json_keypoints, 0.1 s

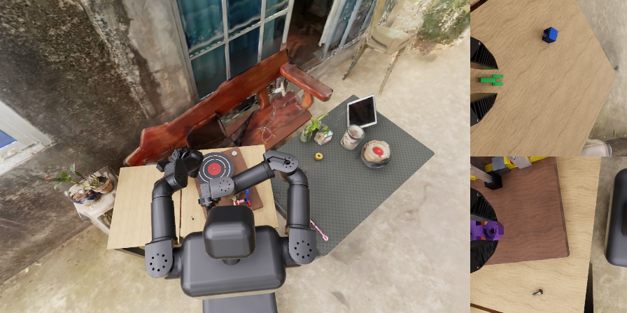R 291 90 145, 17 2 -98, -10 100 0, 22. L 433 349 66, -47 52 -71, 75 66 -1, 29. Camera -93 -20 1300, 49 -3 -87, -9 -100 -2
{"right": {"points": [270.1, 87.6, 263.5, 292.9, 68.8, 145.4, 288.8, 110.4, 145.4]}, "left": {"points": [488.6, 285.6, 151.7, 451.1, 364.6, 66.0, 414.4, 332.5, 66.4]}}

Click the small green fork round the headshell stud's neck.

{"right": {"points": [270.0, 87.7, 263.4, 292.3, 74.3, 145.3, 289.3, 105.0, 145.2]}, "left": {"points": [488.0, 285.7, 138.4, 451.2, 362.3, 50.4, 414.9, 330.6, 51.2]}}
